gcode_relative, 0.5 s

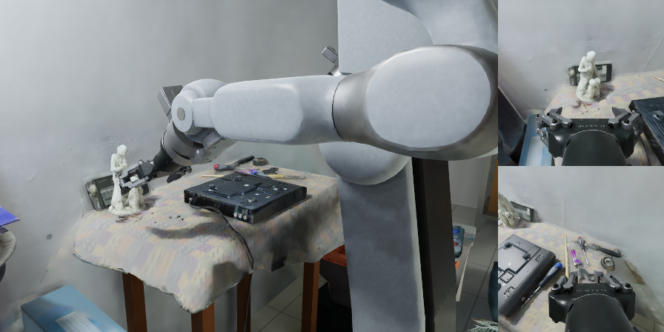R 392 -287 137, 61 33 -72, 48 -88 0, 33. L 413 210 85, 78 -14 -61, -16 -99 3, 102. Camera -238 682 352, 60 -75 -27, -78 -63 0

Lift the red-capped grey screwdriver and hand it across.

T1 G91 G1 X46.8 Y22.4 Z-47.2 A-2.4 B4.1 C6.0 S19.8
